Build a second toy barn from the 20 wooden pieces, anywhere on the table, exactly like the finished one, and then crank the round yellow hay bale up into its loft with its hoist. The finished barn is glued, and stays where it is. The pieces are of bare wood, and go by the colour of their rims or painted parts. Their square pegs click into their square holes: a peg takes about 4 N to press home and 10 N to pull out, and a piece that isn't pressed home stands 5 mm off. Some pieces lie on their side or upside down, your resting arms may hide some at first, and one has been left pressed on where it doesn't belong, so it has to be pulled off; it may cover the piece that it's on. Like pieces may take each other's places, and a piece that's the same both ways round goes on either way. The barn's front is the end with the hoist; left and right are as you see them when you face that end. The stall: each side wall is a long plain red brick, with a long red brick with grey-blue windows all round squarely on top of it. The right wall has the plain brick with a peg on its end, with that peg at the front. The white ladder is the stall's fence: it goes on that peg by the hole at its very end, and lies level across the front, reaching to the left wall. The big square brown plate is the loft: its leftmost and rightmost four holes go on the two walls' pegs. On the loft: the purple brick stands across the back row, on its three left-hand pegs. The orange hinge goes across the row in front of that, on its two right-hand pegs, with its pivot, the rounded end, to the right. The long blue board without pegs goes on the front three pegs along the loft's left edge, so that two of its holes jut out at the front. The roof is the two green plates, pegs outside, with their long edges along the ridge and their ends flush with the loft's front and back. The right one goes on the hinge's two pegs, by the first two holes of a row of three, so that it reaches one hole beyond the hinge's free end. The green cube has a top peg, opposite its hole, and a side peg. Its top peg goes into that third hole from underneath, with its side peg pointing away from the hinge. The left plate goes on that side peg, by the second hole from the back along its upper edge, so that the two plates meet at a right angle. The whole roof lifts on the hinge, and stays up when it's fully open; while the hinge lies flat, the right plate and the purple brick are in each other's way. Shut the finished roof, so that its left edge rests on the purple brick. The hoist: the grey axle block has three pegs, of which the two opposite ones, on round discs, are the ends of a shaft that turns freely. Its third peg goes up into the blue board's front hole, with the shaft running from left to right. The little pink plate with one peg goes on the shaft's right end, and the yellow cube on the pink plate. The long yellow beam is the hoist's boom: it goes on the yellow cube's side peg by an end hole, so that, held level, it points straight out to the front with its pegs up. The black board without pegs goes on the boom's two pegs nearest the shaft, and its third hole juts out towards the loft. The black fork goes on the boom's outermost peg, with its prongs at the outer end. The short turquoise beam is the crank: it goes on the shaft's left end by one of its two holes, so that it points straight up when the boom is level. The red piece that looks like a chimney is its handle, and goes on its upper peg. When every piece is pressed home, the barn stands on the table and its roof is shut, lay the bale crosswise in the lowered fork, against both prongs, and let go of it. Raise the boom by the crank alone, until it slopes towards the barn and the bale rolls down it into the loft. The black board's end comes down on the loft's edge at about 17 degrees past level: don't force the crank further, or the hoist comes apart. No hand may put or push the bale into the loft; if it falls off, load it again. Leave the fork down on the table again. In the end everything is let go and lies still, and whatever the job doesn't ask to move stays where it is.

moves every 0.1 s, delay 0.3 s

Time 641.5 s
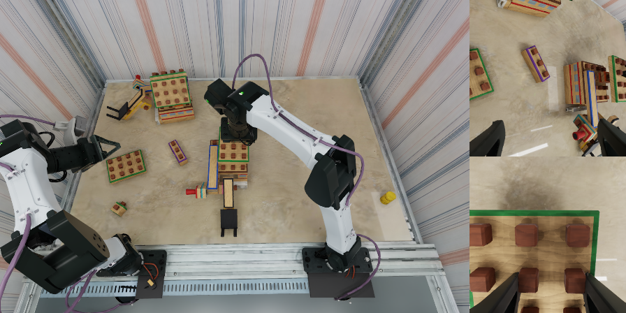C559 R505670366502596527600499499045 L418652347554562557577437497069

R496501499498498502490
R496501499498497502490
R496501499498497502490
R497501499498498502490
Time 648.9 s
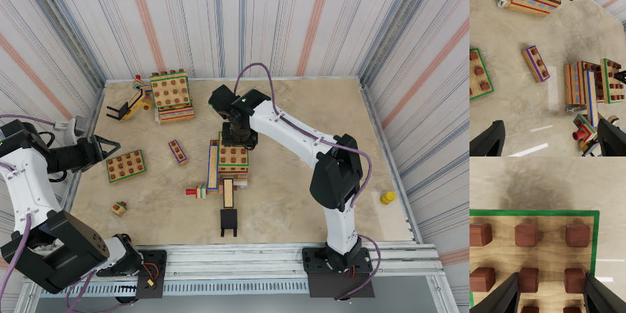C559 R504675366496597526600504501045 L418652347554562557577437497069

R522561465475499483490
R522561465475499483490
R522561465475500483490
R522561465475499483490
R522561465475499483490
R522561465475499483490
R522561465475499483490
R500500500500500500490
hold
R501504498
R502505497
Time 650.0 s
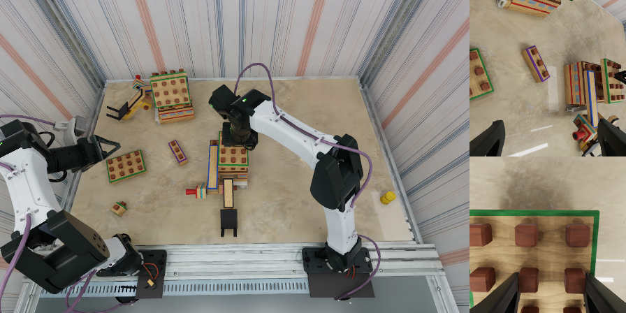C559 R504675366496596526600504501045 L418652347554562557577437497069

R502505497
R503511494496500497490
R505517491493500495490
R508525486490499493490
R510532482487499491490
R513539479485499489490
R516546474482499487490
R521558466477499484490
R527569458472499480490
R527568458472499480490
R526566459472499481490
R526566459472499481490
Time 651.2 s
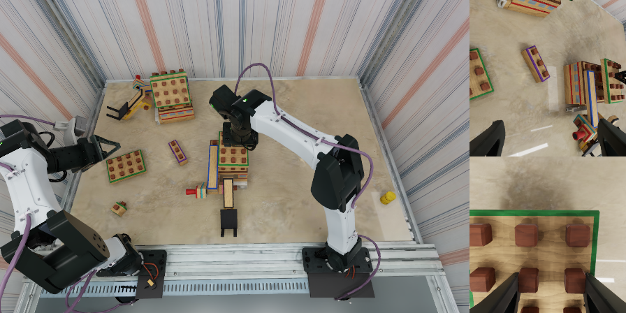C559 R504675366495596526600505501045 L418652347554562557577437497069

R526566459472499481490
R526566459472499481490
R526566459472499481490
R526566459472499481490
R526566459472499481490
R526566459472499481490
R526566459472499481490
R526566459472499481490
R526566459472499481490
R526566459472499481490
R500500500500500500490
hold
R501504498
R502505497
R502505497
R499504498498499503490
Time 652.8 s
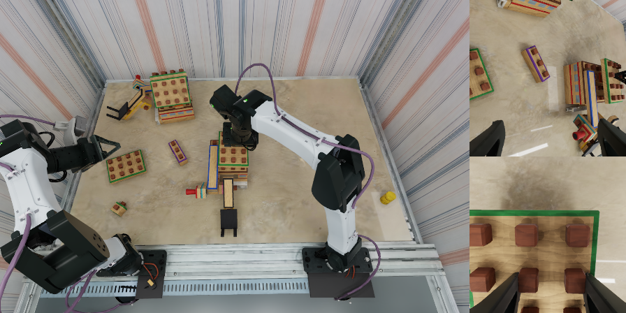C559 R504675366495596526600505501045 L418652347554562557577437497069

R497502499498499508490
R495500500499498512490
R493499501500497514490
R494498500500497517490
R495497501500497520490
R496497501500497523490
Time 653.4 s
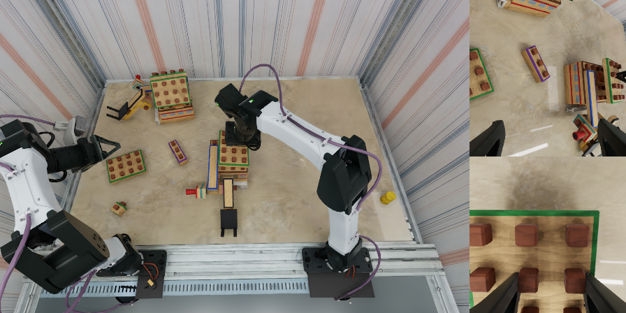C559 R505675366486596526599514501045 L418652347554562557577437497069

R496497501500497523490
R497496501500497523490
R497496501500497523490
R497497502500497524490
